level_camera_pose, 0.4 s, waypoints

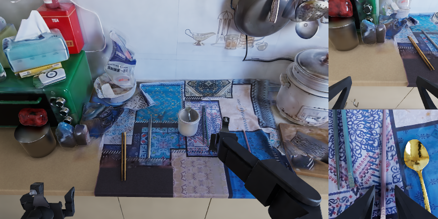R 242 857 631, 9 88 47, 98 0 -19, 30. L -338 747 375, 2 35 93, 100 -2 -1, 99. Camera 872, 0 71 70, 100 -1 0
R561714408509588547598500481030 L415687344502535593600498499099

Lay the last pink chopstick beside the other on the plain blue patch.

R560716408509588547598500481031 L415687344502536593600498499099
